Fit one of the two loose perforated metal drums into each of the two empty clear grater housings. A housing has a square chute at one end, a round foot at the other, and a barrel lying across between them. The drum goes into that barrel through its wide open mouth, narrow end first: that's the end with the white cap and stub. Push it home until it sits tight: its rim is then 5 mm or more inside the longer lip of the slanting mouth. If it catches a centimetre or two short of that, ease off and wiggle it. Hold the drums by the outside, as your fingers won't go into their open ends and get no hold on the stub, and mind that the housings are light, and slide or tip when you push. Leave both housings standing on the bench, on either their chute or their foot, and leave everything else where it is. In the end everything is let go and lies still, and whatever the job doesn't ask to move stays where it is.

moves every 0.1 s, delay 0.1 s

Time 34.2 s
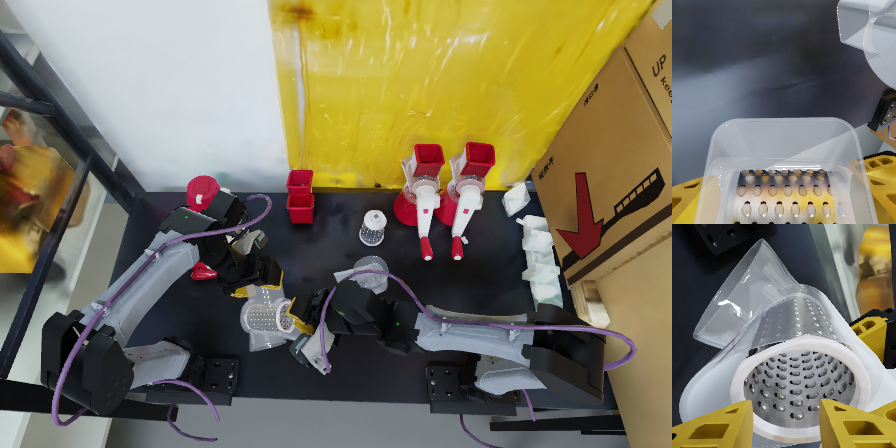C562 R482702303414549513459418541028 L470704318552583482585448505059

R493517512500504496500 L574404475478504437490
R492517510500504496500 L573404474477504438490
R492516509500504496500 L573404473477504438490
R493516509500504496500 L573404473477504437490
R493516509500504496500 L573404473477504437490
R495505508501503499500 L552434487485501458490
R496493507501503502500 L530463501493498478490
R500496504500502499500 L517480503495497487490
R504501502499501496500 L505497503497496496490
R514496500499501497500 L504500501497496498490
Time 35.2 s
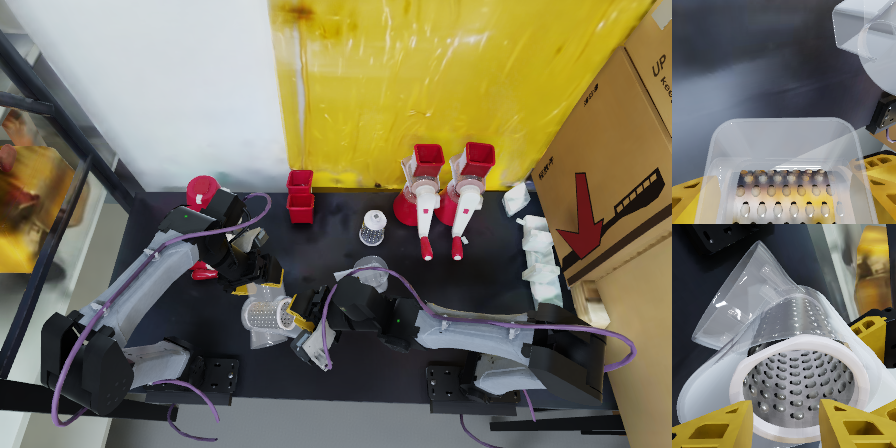C562 R482702304414549513460418541028 L470704319553583483585448505059

R525490498499501497500 L503502500498497499490
R527482498500501500500 L503502500498498499490
R524477498501501503500 L501503499
R514486499 L500503498
R507496499 L500503498
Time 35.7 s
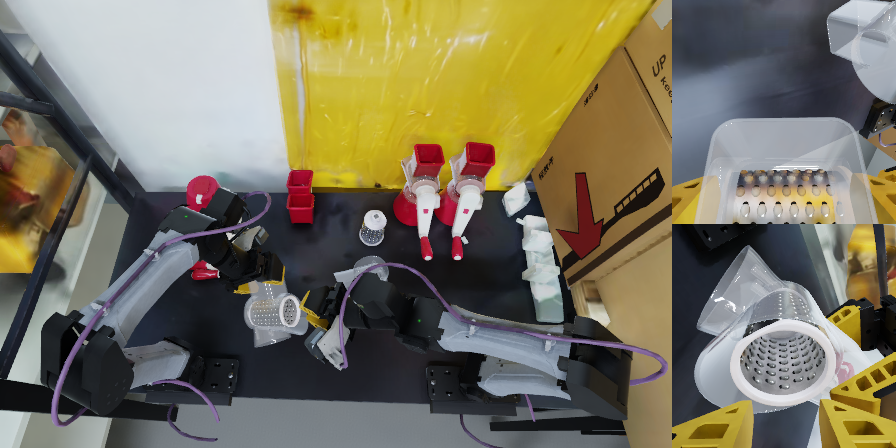C562 R490694304413547515462417541028 L471703320554583484584446507059

R503503499 L500503498
R502503500 L500503498
R502502500 L500503498
R502501500 L500502498
hold
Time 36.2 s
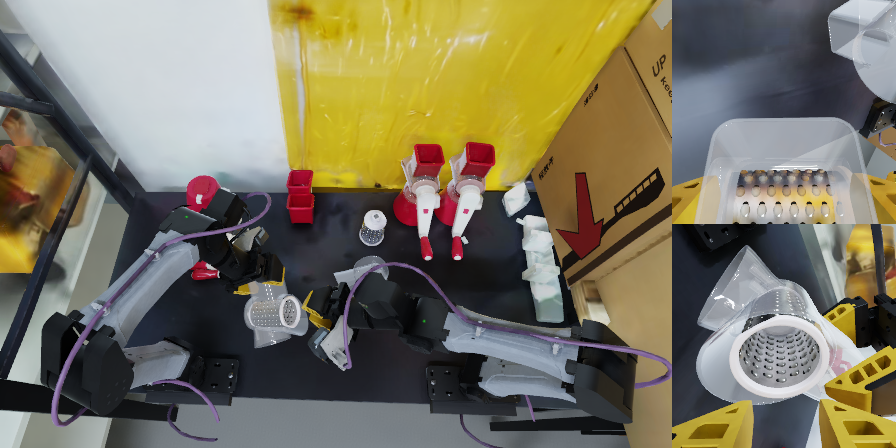C562 R490695303413548514461418541028 L471704319554582484584446508059

hold
hold
hold
R516509500495502490500 L501499501502502499490
R532520499490505479500 L502497501505505497490
R543510505487509474540 L507488503514513493490
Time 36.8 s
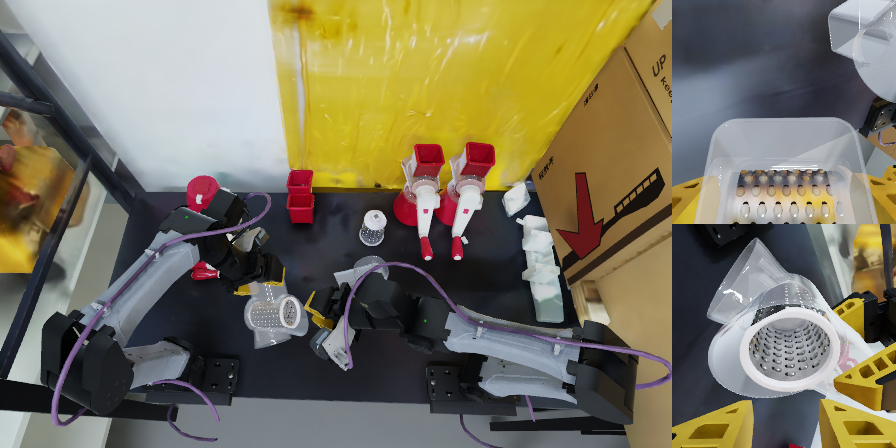C562 R495699303418555514455423545028 L471704319554582483584446508059

R545492510486511474540 L512480504523520489490
R544482518484515474540 L516474505533527486490
R545485521481517472527 L518471506539531483490
R547496521477518470517 L518476507543534482490
R548506521474518469500 L519482507545535483490
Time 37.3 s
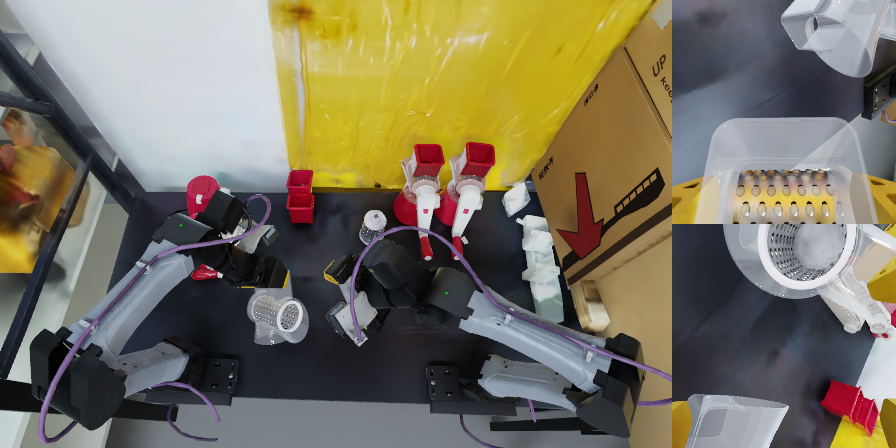C562 R509690314439577517448445565092 L476697319564577491571438467059

R548515520472518471500 L520488507547536483490
R546516520472518474500 L521488509549536483490
R542522521473517477500 L522489512552535482490
R537526523474516480500 L522490513555534482490
R529526517478512484500 L521496511554532482490
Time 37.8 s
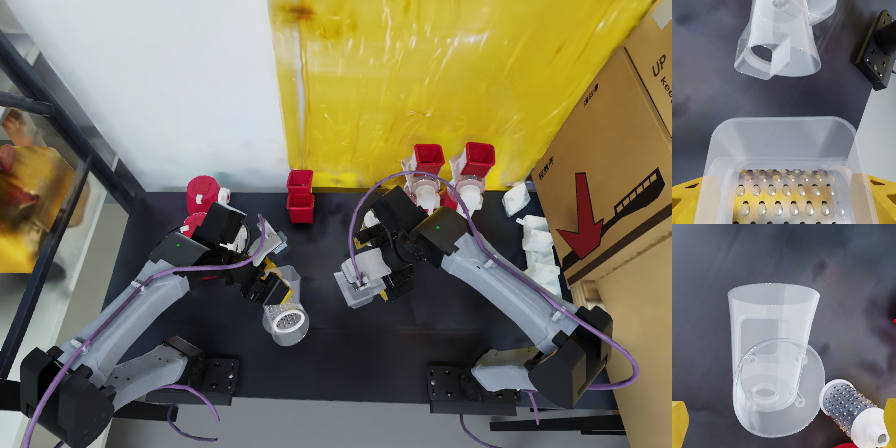C562 R525696328467594504459482589092 L481698319575566496536455418059

R522523511481509488500 L519500510553529483490
R512513500487504493500 L515509507545524485490
R506505495491501496500 L512514505538519488490
R502501493494499497500 L509517505527513491490
R501500494495499498500 L507517506519509494490
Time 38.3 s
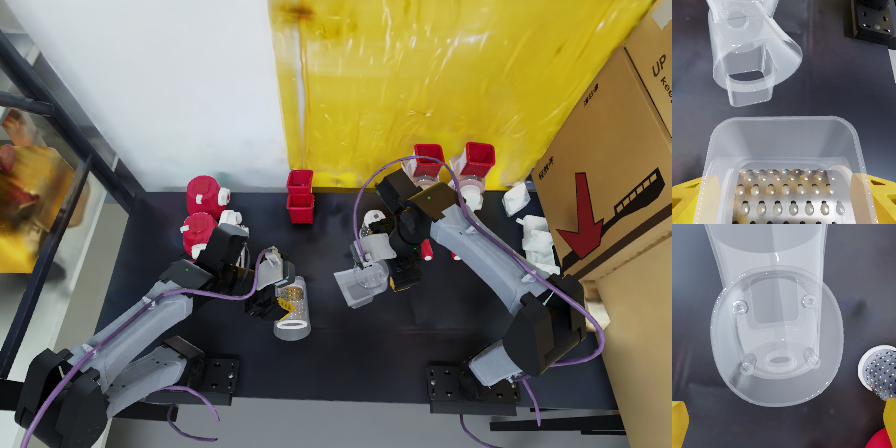C562 R531702332474596495466496594092 L484710315582557497506485401059

R500500495495499498500 L506508509514506495490
R500500495495499498500 L505504510511504496490
R500500495495499498500 L503503509508502498490
R500501495496499498500 L501502508506501499490
R500502496497499498500 L501502507505500500490
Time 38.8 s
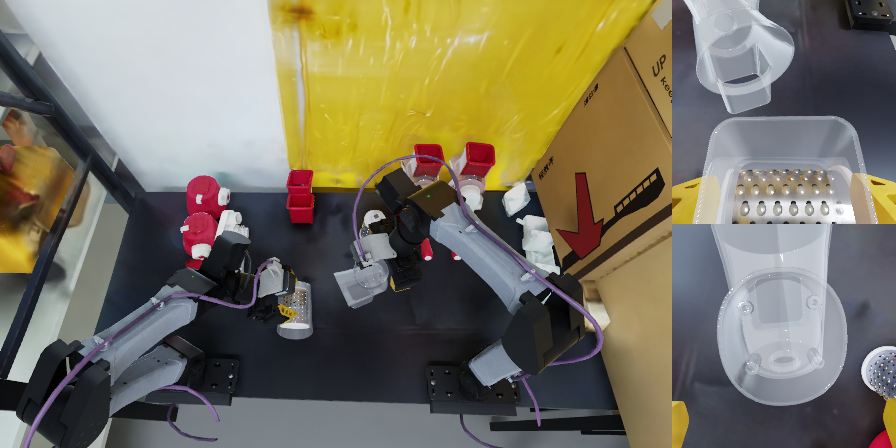C562 R531702331475597492466499594092 L485712316584554496501492400059

R501502497 L500502507505500500490
L500501507505500500490
L500501507505499500490
L501505507505499500490
L500508507505499500490
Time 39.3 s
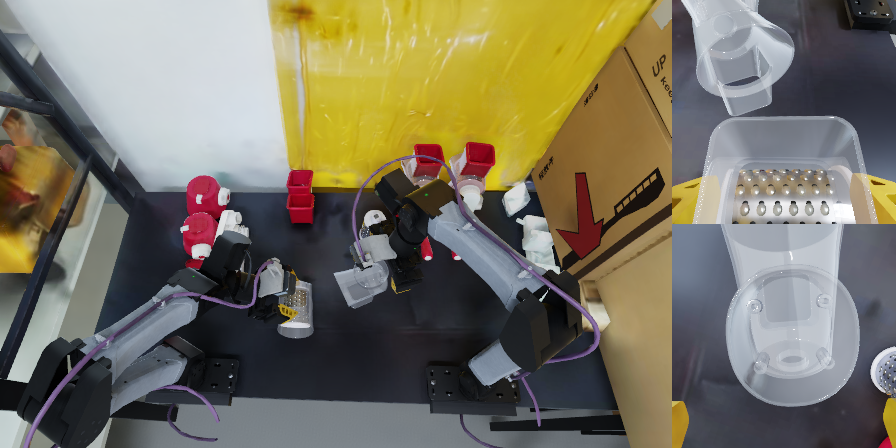C562 R531702330476597490466501594092 L486712316585553497500494400059

L500507507504499501534
L499506505502498502534
L498506504501498502529
L498504504501498502500
L498503504501498502500
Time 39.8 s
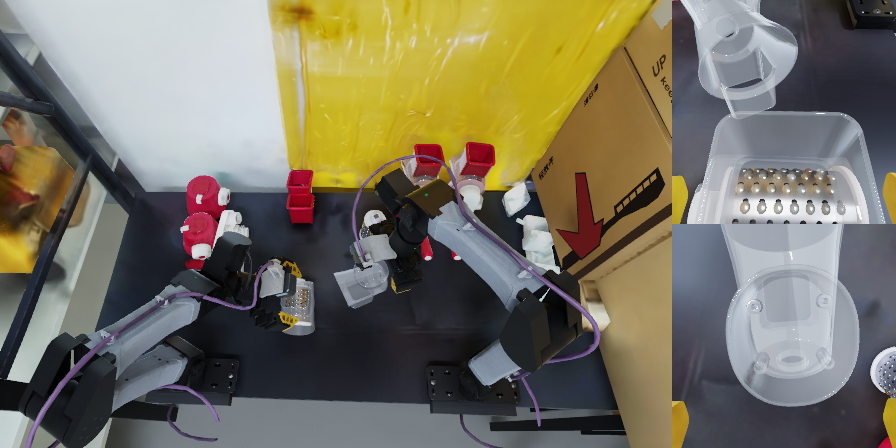C562 R531702330476597490466501594092 L486713317585552497499496400092

L498503504501498502500
L498502504501498502500
L498502503
L498502503
L498501502
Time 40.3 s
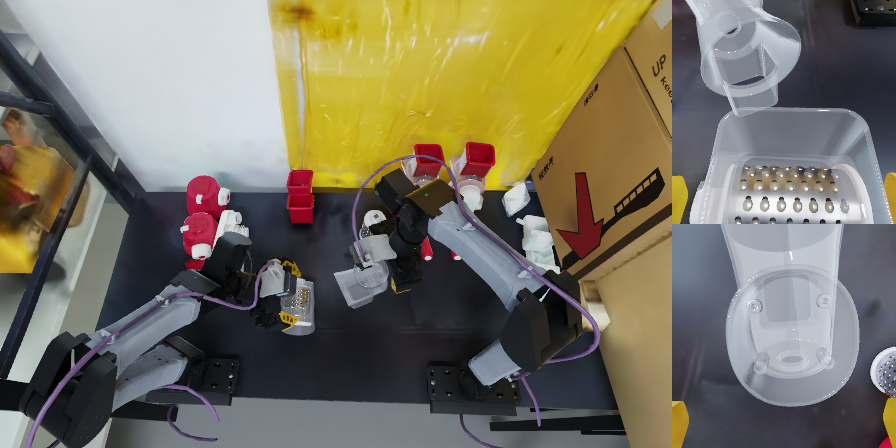C562 R531702330476597490466501594092 L486714317585553498500497400092

hold
hold
hold
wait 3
L492498489497503502500
L484497480493506503500
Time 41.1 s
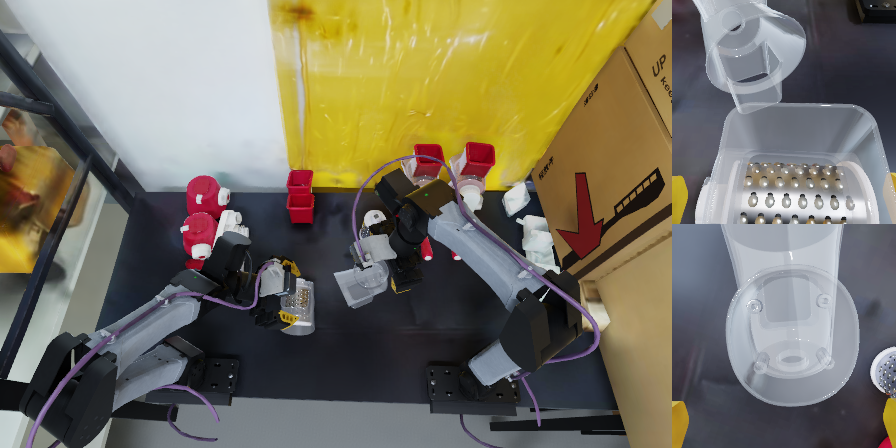C562 R531702330476597490466501594092 L485715317584554499500497400092

L475488478495507502500
L472475479497508499500
L472468494502506496500
L473467507505506494500
L480473529506505494486
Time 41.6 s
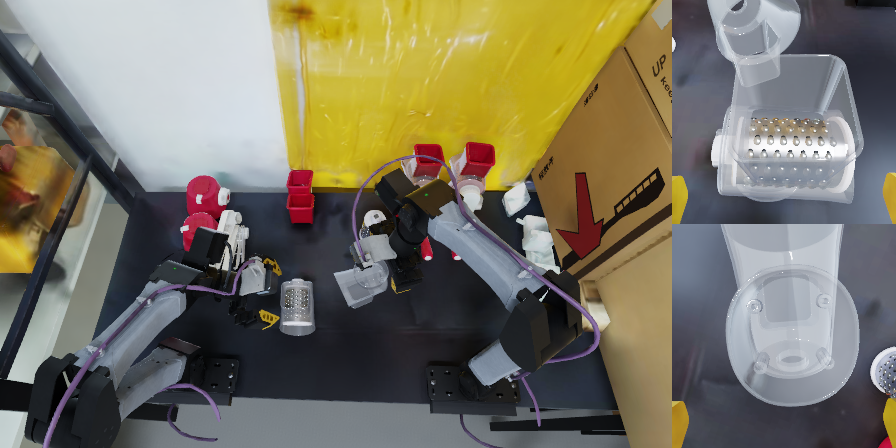C562 R531702330476597490466501594092 L473709320582557502502500400092

L488479546506506494486
L500486557505505494492
L508489565506502493500
L518489562506500492500
L525488562506497491500
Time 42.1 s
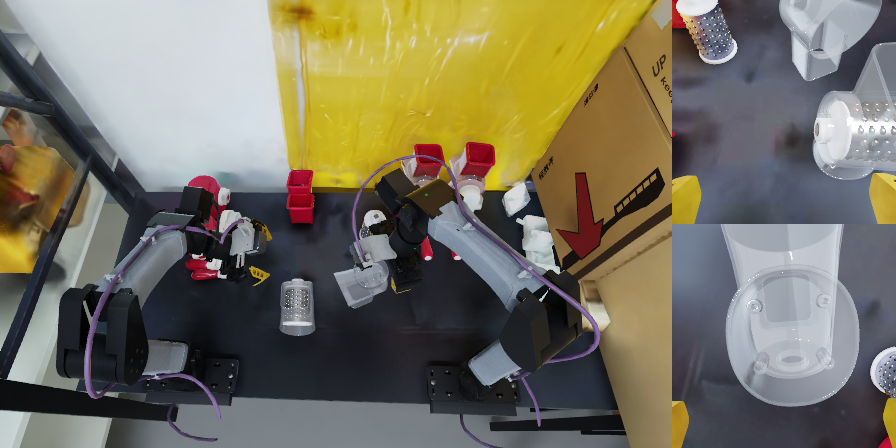C562 R531702330476597490466501594092 L470708343582556503501505400079

L531488556505495490500
L535488552503493489500
L540493544500493488500
L542496539498494488500
L547502530496498489500
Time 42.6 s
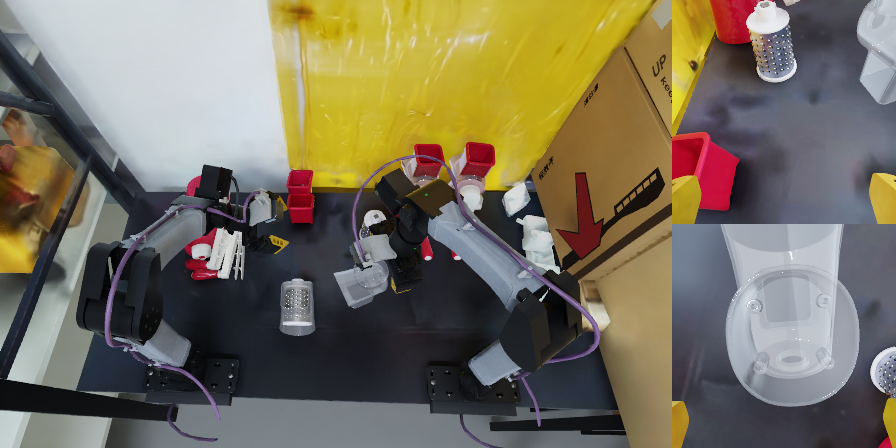C562 R531702330476597490466501594092 L481710361586550511509506401079

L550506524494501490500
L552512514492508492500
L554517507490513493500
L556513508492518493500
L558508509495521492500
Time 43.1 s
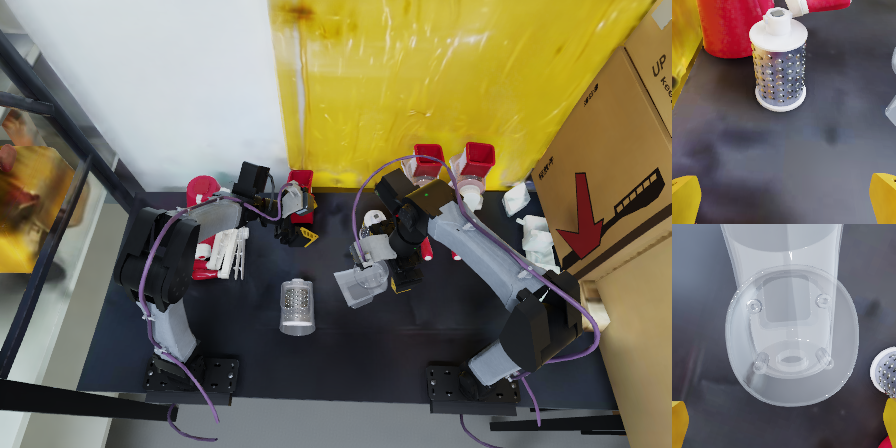C562 R531702330476597490466501594092 L499720367588547499501496400078

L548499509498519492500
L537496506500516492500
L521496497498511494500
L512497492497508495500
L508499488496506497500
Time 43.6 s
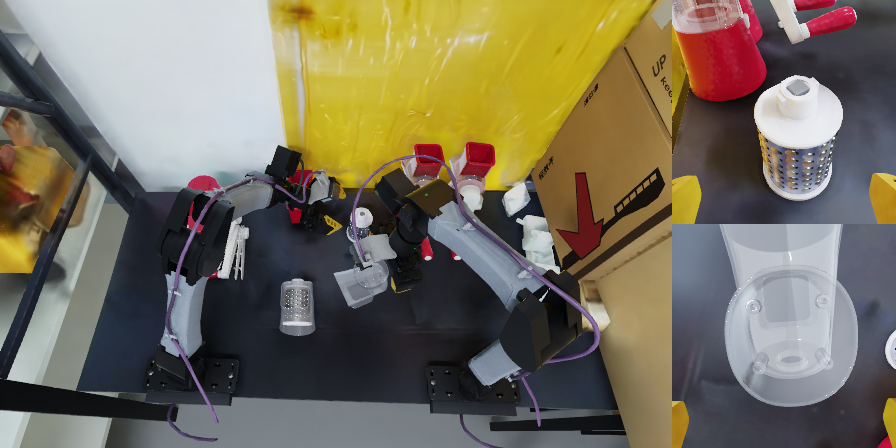C562 R531702331476597490466501594092 L511720374590542489487501401078

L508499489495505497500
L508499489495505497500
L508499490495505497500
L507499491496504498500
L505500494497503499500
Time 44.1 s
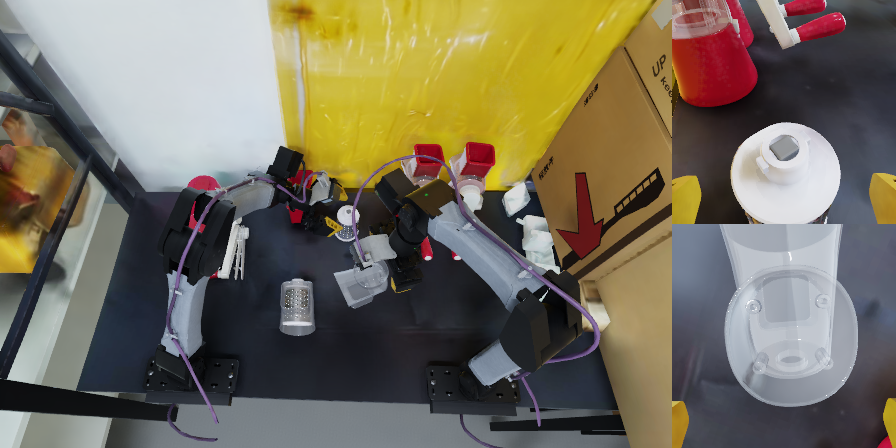C562 R531702331476597490466501594092 L513720372590540484484498401078

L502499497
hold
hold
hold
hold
